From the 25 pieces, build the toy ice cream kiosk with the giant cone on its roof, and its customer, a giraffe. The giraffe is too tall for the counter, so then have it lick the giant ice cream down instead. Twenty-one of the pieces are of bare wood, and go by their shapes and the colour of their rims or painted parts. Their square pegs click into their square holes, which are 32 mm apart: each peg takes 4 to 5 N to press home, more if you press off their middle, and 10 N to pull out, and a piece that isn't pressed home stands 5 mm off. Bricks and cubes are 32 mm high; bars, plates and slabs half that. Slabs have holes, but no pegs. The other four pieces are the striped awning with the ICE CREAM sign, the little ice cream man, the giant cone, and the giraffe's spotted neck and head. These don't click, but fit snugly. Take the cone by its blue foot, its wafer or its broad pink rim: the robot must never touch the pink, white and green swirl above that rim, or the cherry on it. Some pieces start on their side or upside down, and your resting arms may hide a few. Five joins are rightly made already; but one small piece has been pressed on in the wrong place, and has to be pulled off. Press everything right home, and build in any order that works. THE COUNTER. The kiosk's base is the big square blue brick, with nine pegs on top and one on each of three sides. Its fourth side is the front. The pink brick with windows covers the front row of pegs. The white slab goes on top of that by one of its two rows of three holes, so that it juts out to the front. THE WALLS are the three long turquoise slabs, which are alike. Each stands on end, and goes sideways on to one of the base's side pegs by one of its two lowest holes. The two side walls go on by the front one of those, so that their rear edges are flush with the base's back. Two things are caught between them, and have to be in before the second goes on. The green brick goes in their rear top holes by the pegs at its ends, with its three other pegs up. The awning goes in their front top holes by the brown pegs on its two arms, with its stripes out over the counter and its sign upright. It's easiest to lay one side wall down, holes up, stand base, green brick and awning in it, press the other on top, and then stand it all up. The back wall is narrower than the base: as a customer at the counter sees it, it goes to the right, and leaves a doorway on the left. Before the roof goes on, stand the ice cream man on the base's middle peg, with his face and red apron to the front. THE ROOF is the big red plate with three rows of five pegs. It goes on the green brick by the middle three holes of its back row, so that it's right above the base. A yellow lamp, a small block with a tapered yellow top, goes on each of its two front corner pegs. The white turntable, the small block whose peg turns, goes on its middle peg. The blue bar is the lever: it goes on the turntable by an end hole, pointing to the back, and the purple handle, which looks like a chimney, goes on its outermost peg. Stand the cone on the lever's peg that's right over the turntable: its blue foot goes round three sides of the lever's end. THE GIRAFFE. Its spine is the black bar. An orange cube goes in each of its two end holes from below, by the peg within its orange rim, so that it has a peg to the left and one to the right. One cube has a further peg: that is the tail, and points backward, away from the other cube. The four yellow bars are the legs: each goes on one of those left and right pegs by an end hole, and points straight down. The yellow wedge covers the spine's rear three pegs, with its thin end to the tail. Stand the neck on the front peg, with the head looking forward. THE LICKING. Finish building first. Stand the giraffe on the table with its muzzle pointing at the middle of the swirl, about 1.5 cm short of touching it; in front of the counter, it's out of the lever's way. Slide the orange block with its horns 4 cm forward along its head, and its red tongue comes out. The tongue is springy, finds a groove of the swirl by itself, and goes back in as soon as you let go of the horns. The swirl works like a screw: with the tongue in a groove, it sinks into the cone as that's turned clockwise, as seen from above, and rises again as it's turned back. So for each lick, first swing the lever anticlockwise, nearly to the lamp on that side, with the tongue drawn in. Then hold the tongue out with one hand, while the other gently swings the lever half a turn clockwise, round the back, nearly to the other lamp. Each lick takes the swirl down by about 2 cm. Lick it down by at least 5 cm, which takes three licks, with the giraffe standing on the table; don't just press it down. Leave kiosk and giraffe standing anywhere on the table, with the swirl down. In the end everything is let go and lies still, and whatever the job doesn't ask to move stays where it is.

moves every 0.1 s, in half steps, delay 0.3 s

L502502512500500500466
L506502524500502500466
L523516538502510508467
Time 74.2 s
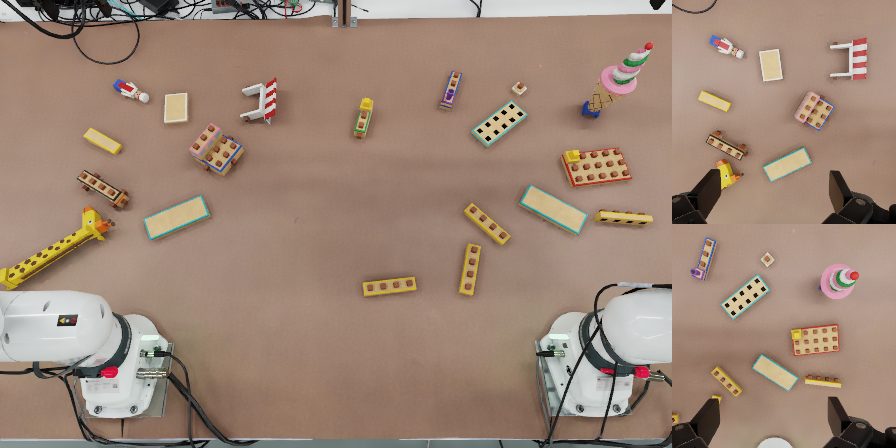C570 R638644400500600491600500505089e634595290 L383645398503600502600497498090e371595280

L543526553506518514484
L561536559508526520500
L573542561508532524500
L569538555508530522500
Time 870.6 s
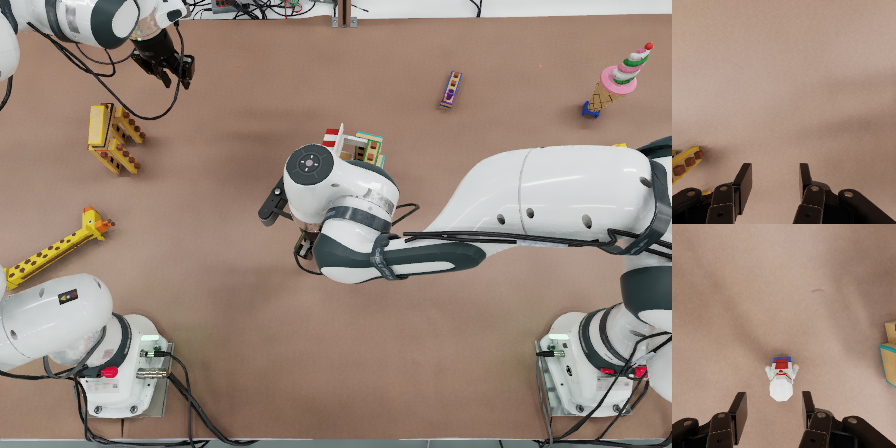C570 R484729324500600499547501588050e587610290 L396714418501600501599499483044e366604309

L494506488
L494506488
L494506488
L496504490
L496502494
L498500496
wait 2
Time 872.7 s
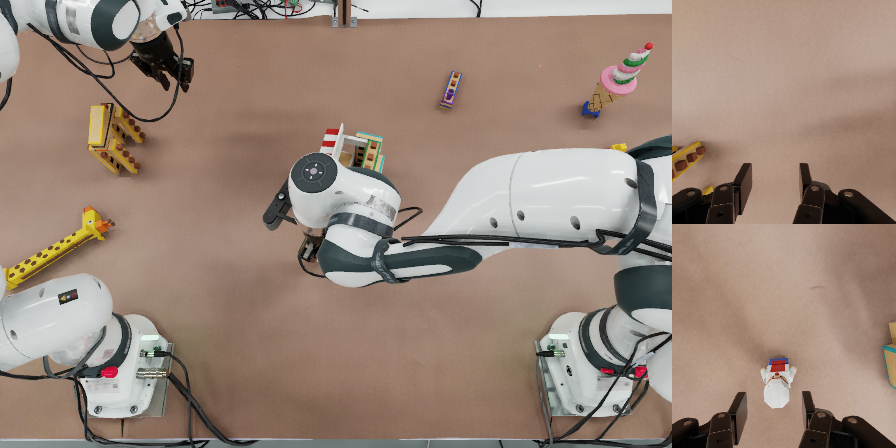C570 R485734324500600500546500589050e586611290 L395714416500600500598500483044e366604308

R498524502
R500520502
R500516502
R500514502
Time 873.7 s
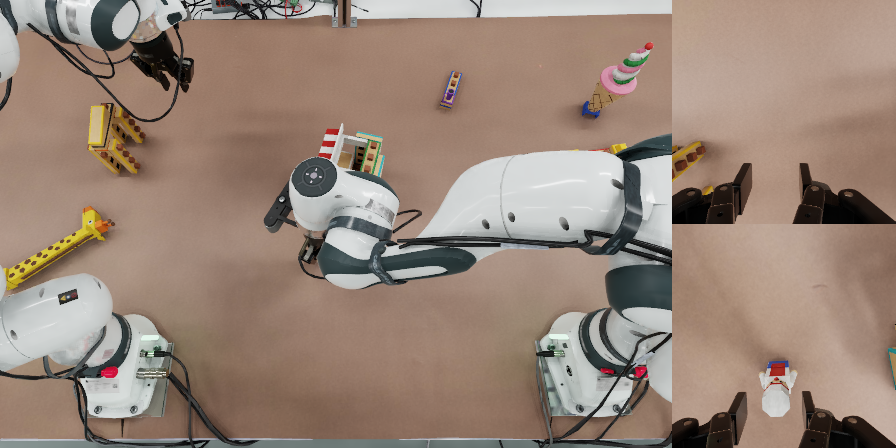C570 R485738324500600500545500589050e584613291 L395714416500600500599500483044e366604308

R498498502498500500491
R498496500498500500491
R498496500498500500491
R496496500
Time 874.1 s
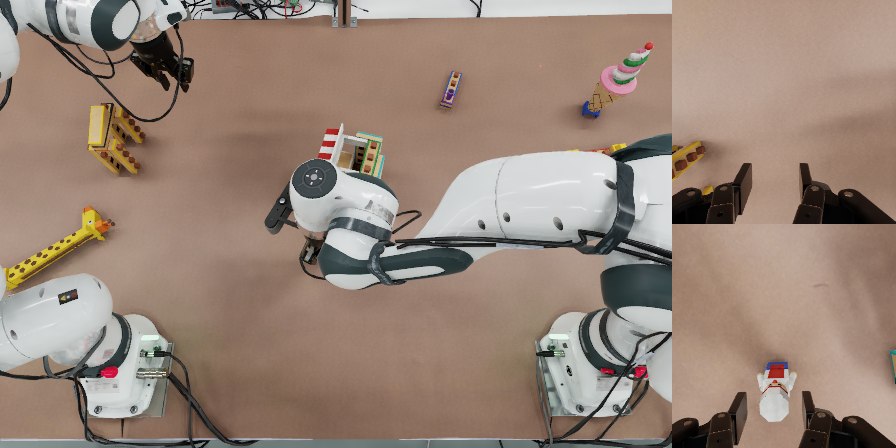C570 R485739325500600500545500589050e584613291 L395714416500600500599500483044e366604308

R496496498
R496496498
R496496498
R496496498
R496496498
R496496498
R496496498498500500460
R496496498498500500460
R498496496498500500460
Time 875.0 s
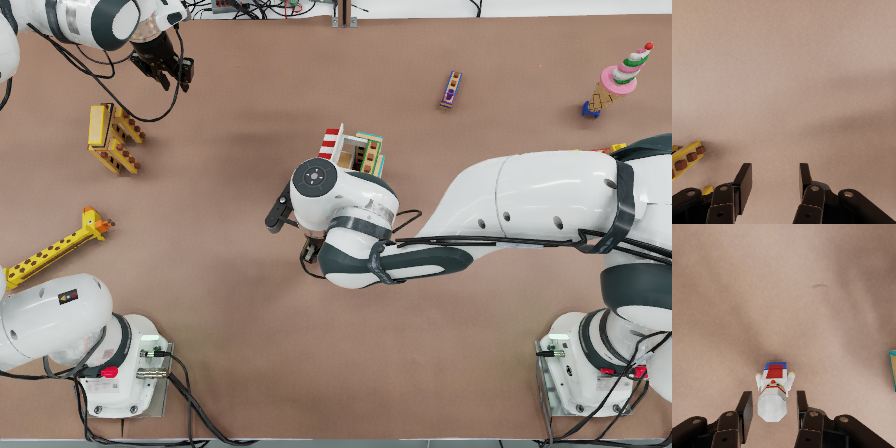C570 R485739325500600500545500590040e584613291 L395714416500600500599500483044e366604308

R500498496498502498477
R500498496498502498477
R500498496498502498477
R500500496
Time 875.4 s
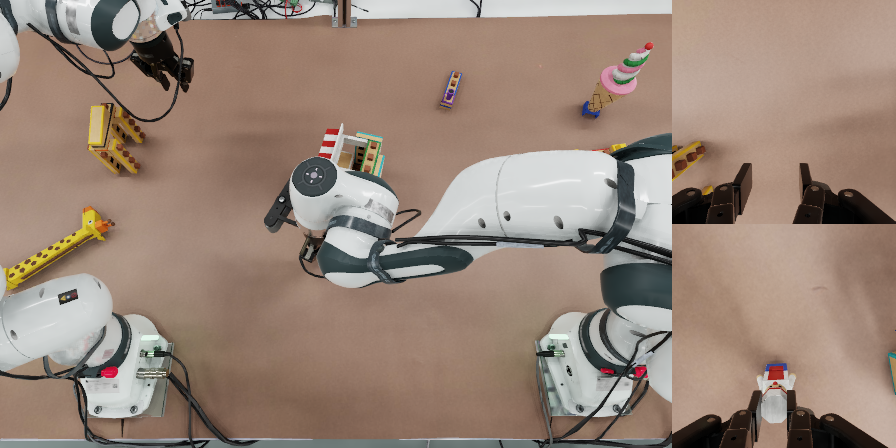C570 R485739325499600501544500590024e584613291 L395714416500600500599500483044e366604308

R502500494
R500500496
R500500496
R500500496
R500500496
R500500496
R498500496
R498500496
R498500496
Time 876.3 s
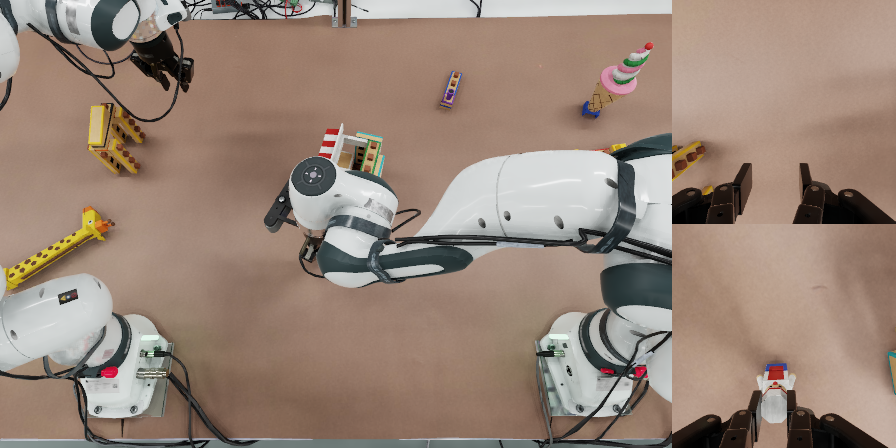C570 R485739325500600500544500590024e584613291 L395714416500600500599500483044e366604308

R498502496
R498502496
R498500496
R498500496
R500500496
R500500496
R500500496
R500500496
R500500496
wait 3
